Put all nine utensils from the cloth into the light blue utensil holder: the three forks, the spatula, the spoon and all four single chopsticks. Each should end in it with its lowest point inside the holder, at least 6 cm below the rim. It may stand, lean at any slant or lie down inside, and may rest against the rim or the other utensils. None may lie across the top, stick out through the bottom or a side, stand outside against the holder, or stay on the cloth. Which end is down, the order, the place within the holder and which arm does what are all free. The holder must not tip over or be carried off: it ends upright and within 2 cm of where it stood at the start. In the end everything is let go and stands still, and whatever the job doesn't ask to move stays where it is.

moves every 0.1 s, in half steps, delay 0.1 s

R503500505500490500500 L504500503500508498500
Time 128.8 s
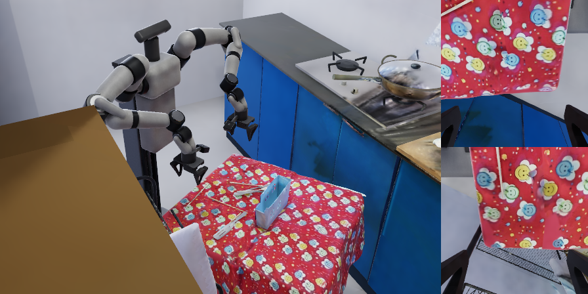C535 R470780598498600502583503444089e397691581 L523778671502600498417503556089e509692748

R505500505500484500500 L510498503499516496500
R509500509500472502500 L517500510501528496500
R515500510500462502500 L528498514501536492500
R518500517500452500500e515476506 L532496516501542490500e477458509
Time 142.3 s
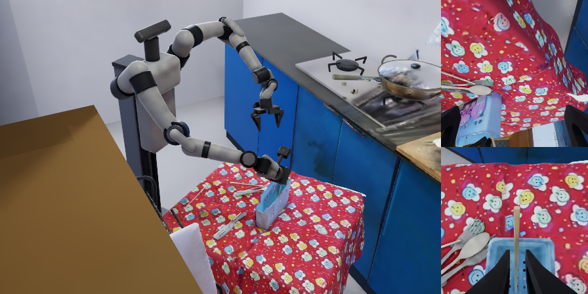C535 R565791617537570562586500449014e460730606 L555778687514593466593499537090e503683753

R504506503
R504504503
R504504503
hold
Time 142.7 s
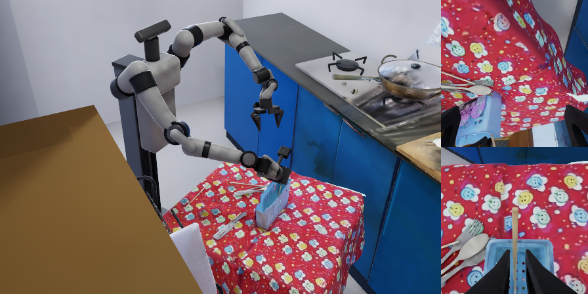C535 R565791617537570561586499449014e461730606 L555778687514593466593499537090e503683753

hold
hold
hold
R493484489
R487470480
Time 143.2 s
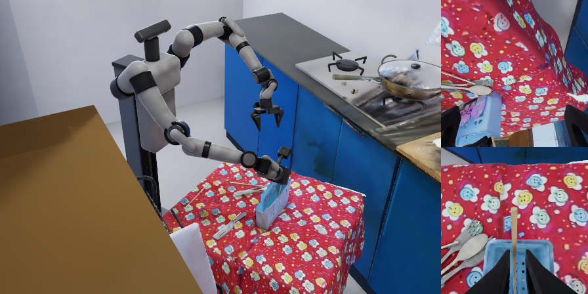C535 R565791618538569562586499448014e460730606 L555778687514593466593499537090e503683753

R477466475494494499506
R467476475488488500506
R465484493484478498500
R465494507480470495500
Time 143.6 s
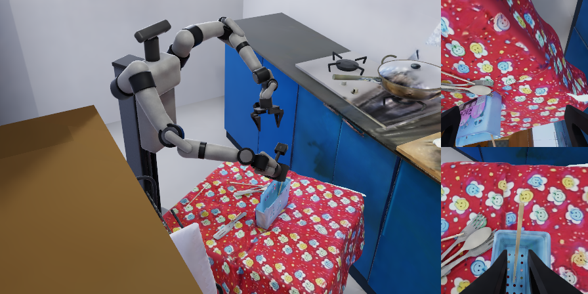C535 R562786615536571560588495453019e455730601 L555778687514593466593499537090e503683753

R459502519473462492500
R453504518469456492500
R453502518467454491500
R454502514467456491500
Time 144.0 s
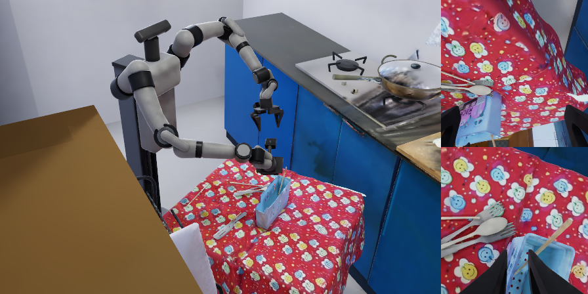C535 R554786620526580555596482481019e451729597 L555778687514593466593499537090e503683753

R453502518467456489500
R453502516467456489500
R454504514465456489500
R456504514465458489500
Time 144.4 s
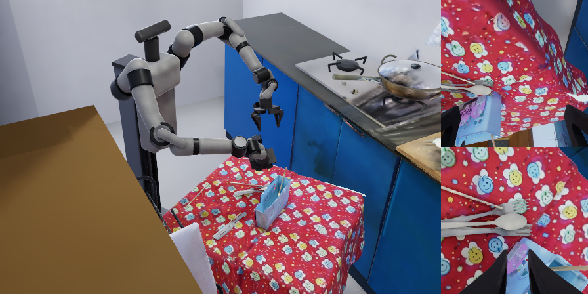C535 R545787626517589542595473518019e448725594 L555778687514593466593499537090e503683753

R457506518467458487500
R455512518468458486500
R453520520468456486500
R451526520467456487500
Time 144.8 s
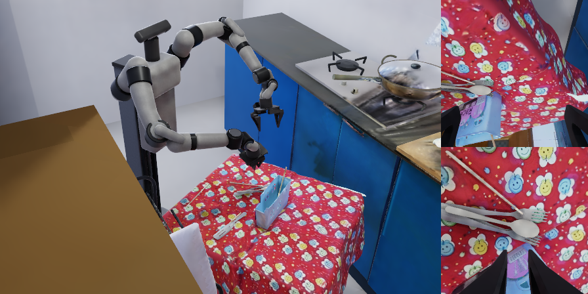C535 R536790631516595526581473552019e445722591 L555778687514593466593499537090e503683753

R453530522467458487500
R452532524468458486500
R450534526468458486500
R450534524468458486500
